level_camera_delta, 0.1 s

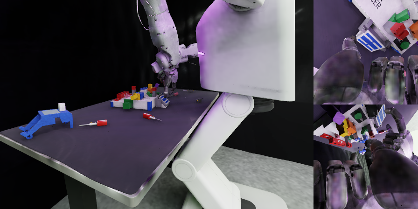R 15 67 1007, -29 82 -49, 96 26 -13, 36, tips -41 -72 200, -37 -116 199, -18 -75 99, 1 -78 90, 19 -87 80. L 47 168 858, -41 90 13, 30 0 95, 84, tips -56 50 199, -57 149 199, -17 75 101, 3 76 93, 21 82 84. Camera 243, 0 26 97, 100 0 0

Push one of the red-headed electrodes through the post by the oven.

R500500500500500500502t500499500i500500500 L499501497499500499503t500500500i500500500r500500500
